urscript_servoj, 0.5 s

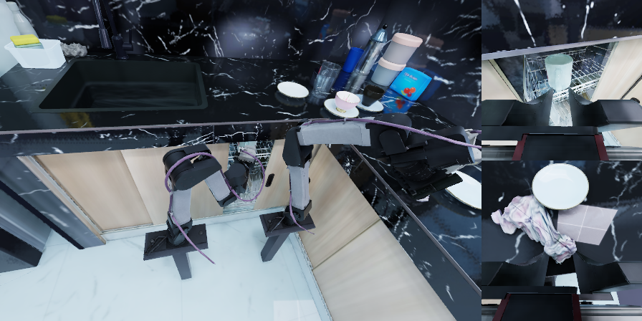R joints -143 67 101 -73 -38 -26, -135 -445 23, -12 -86 -50, -99 14 -1, 52. L joints -70 97 25 85 -46 11, 249 -79 -187, 91 -38 16, -39 -92 -1, 33. Camera -331 150 416, 65 -24 -72, -22 -97 11
servoj([-2.4988, 1.1776, 1.7634, -1.2776, -0.6658, -0.4612]) # right
rq_move(102) # right
servoj([-1.2220, 1.6905, 0.4387, 1.4897, -0.8060, 0.1845]) # left
rq_move(157) # left

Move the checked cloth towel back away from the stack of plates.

servoj([-2.2862, 1.1157, 1.7388, -1.2727, -0.6001, -0.3959]) # right
rq_move(121) # right
rq_move(155) # left
